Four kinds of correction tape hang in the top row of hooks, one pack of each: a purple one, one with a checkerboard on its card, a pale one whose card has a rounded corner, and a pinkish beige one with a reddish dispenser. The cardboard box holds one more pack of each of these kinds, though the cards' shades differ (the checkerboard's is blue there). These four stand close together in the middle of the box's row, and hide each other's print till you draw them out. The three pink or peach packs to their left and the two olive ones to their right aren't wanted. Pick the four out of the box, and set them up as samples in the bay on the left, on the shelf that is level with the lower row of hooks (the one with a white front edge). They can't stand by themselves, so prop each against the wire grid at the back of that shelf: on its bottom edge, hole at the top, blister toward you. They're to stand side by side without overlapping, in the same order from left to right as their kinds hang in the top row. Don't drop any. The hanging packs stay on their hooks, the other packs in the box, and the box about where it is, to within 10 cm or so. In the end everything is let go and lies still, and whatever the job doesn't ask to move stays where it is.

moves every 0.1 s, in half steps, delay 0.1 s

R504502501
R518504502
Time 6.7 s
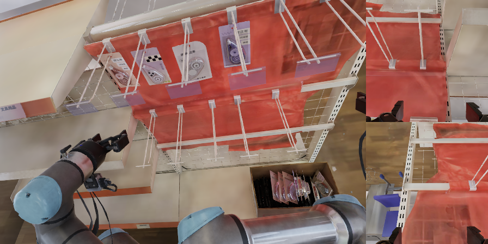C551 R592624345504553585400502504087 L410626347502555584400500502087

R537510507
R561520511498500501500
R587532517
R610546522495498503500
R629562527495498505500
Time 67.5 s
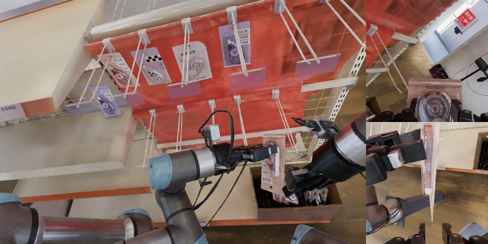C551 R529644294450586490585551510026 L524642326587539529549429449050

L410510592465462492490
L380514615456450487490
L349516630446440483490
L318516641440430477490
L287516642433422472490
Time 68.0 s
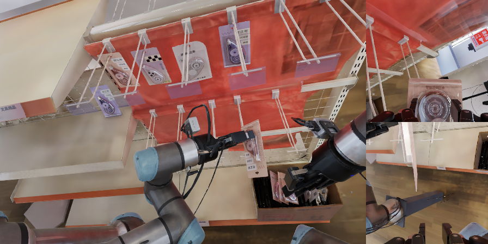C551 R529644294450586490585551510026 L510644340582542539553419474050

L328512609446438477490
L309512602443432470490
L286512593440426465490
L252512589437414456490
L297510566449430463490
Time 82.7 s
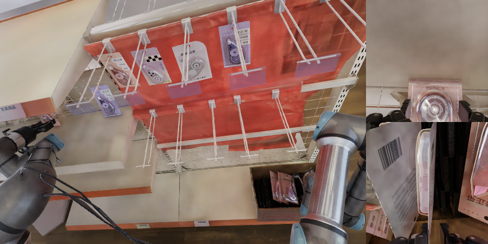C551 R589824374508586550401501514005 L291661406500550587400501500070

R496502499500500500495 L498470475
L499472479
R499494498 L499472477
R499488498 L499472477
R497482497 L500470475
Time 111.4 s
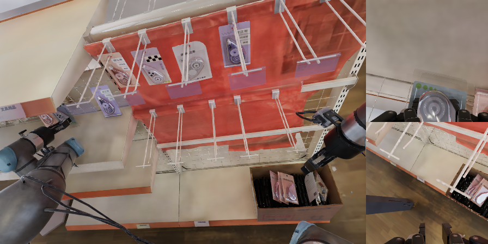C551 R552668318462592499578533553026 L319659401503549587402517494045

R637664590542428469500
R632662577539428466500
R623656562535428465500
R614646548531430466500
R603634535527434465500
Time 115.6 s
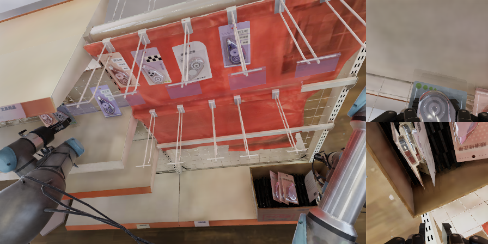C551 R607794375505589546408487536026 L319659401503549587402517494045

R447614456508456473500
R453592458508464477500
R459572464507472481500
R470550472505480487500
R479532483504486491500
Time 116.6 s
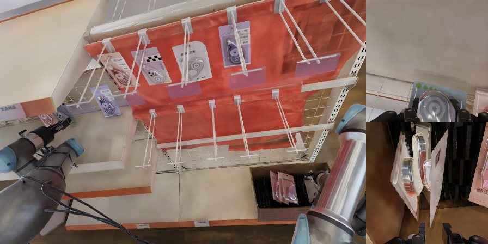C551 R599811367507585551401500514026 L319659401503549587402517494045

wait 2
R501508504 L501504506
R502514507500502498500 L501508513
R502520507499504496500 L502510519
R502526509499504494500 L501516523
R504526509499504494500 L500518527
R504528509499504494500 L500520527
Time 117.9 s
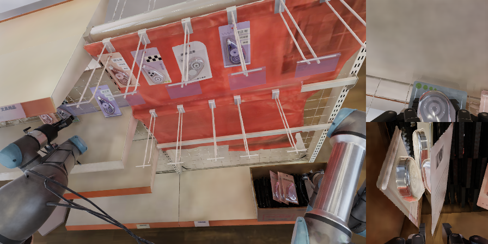C551 R600817370513585551401505516026 L319662406503548587402517494045

R495526511 L500512508
R493528511 L499510504498500500525
R493528513 L500506502498500500525
R493528513 L500506500498500500525
R493528513 L500506500500500500525
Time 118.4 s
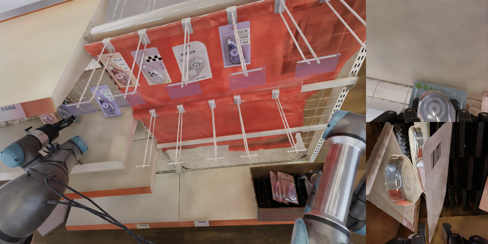C551 R599821372514585551402506516026 L319663407503549587402517494048

R487520509500500500474 L501500496500500500519
R480512507500500500474 L500494492
R478506505500500500474 L500492490
R474502504 L500488484
R472500504500502500481 L500482482
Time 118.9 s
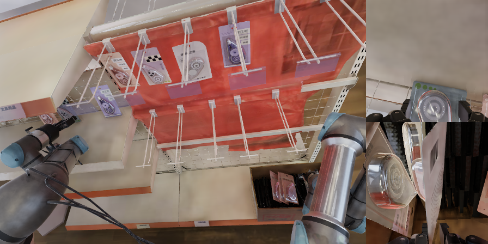C551 R596824373514585551402506516005 L319663406503549587402517494070

R475500502500502502495 L498480481
R481498502 L499478479
R489498502 L499478479
R494498501 L498478481
R498492500 L499476479
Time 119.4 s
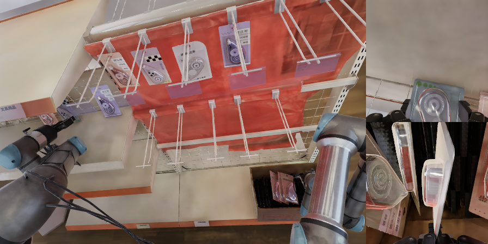C551 R593824374514585551402506517002 L319662404503549587402517494070

R498486500 L499476477
R499480498 L500474475
R500476498 L500472473
R500478498 L499476479
R500480500 L500482484
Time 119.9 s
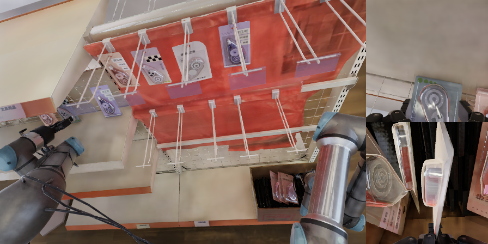C551 R593822373513585551402506517002 L319659401503549587402517494070

R500482500 L498486489
R500486500 L500490492
R502488500 L499492494
R502488500 L499492496
R502488500 L501494496
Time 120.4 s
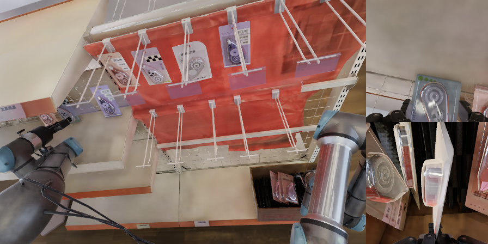C551 R593820373513585551402506517002 L319658400503549587402517494070

R502488500 L500494498
R502488500
R502490500
R502490500
R502490500
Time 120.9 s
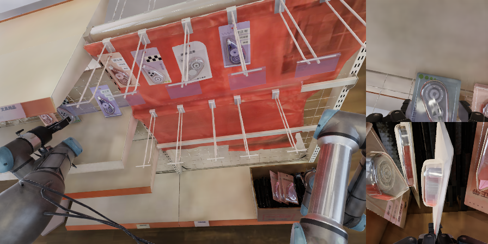C551 R593819373513585551402506517002 L319657399503549587402517494070

R502490500
R502492500
R502494500
R502496500
hold
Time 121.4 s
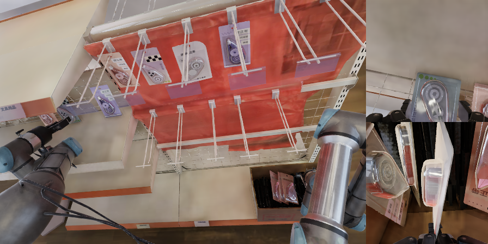C551 R593818373513585551402505517002 L319657399503549587402517494070

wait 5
R498470500
R499438498
R499398496
R499366494
R513356480489510510498
R526352469481520518498
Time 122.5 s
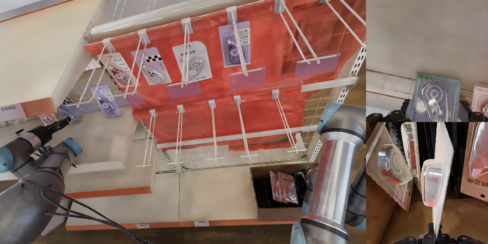C551 R593807373514585551402505517002 L319657400503549587402517494070

R536362459475530527498
R545372451469538534498
R544378445467542535498
R542380438466544537498
R535378432466546537498
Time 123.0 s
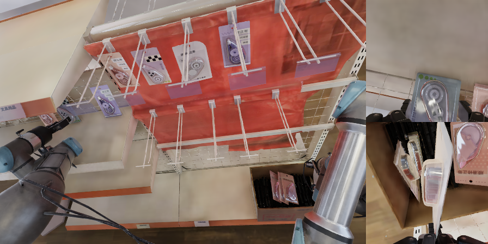C551 R600785367507593536406494534002 L319657400503549587402517494070

R527376428467548535498
R517370422467550535498
R506366417467550533498
R492360412470552532498
R483356408470554530498
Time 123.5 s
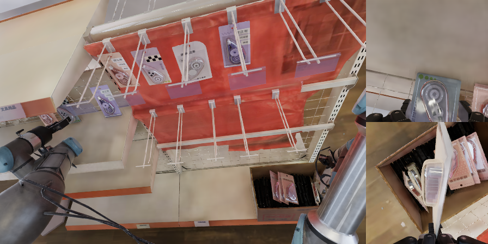C551 R603767357498598521418486555002 L319657400503549587402517494070

R470352402471556526498
R461350398472558524498
R466386420477544517498
R458386418480544516498
R452384417480546514498
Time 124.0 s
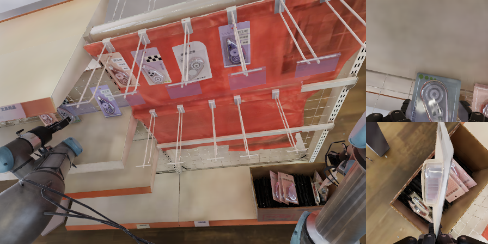C551 R599746344489599509438486577002 L319657400503549587402517494070

R441374410478550513498
R430366405476554513498
R421362401477556511498
R436396423482544508498
R432396422482544506498
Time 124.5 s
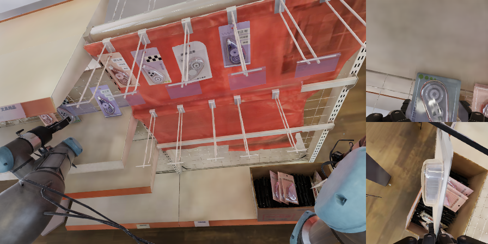C551 R591727331483599502461492592002 L319657400503549587402517494070

R426394423482546506498
R417382416480552506498
R407372414478556505498
R426400433483544504498
R422398432481546504498
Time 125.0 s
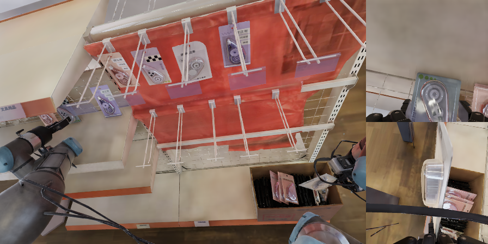C551 R579710319480598497485500599002 L319657400503549587402517494070

R417398433481548502498
R408390429479554501498
R400384429477558503498
R396382430477560503498
R394386436475562502498
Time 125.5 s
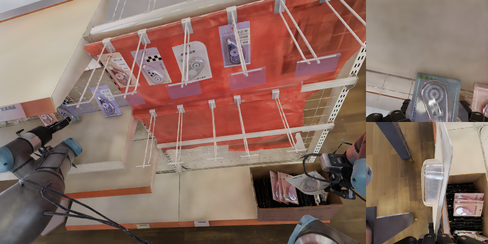C551 R566694309477597493512510599002 L319657400503549587402517494070

R395388440475562502498
R400394445475564502498
R403398452475564502498
R409404460474564504498
R411408466474562504498
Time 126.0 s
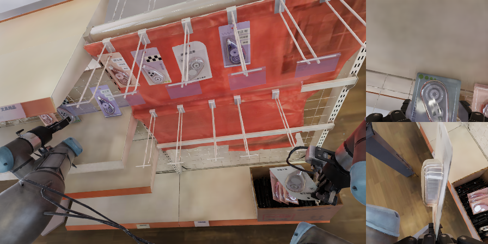C551 R551678300472595489542523588002 L319657400503549587402517494070

R416414474474562506498
R421418479474562506498
R425424486474562506498
R430428493473562508498
R436434501473562508498
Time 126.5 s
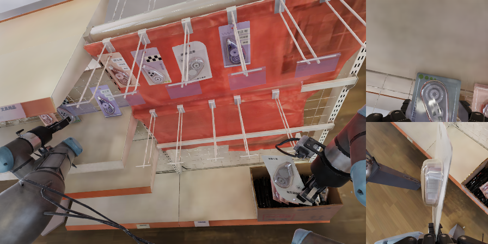C551 R539665296465593486567535566002 L319657400503549587402517494070

R441438506473564510498
R446442512473564510498
R449446517475564510498
R452448519475562510498
R454450522475562510498
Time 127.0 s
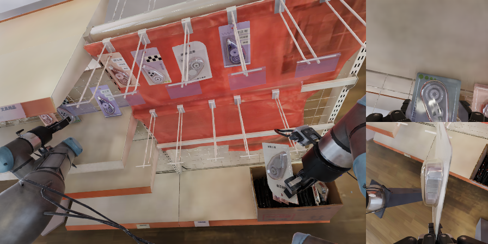C551 R530656298456589487582545535002 L319657400503549587402517494070

R465462516481548510498
R476474513486532507498
R486484507491518504498
R493492504495510503498
R498494501
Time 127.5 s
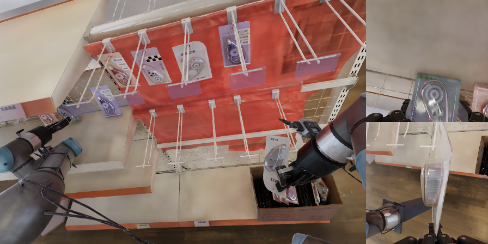C551 R525651300450586490585551512002 L319657400503549587402517494070

hold
hold
hold
hold
hold
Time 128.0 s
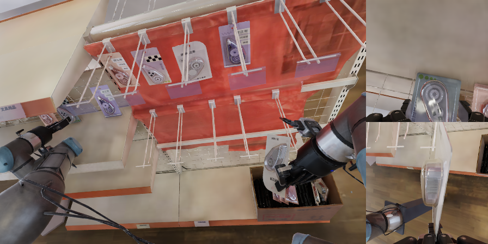C551 R525651300449586490585552510002 L319657400503549587402517494070

hold
L512496501500504502500
L548484499502512511500
L602466496505526524500
L667444489510540537500
L728426475514556553500
L695438475512546544500
L729434456516556553500
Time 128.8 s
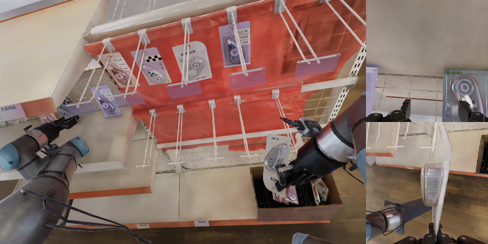C551 R525651300449586490585551510002 L340650398511547588401500512070

L757438432520564560500
L708452441518552552500
L736454415523560559500
L746462390530566565500
L697472407525554551500
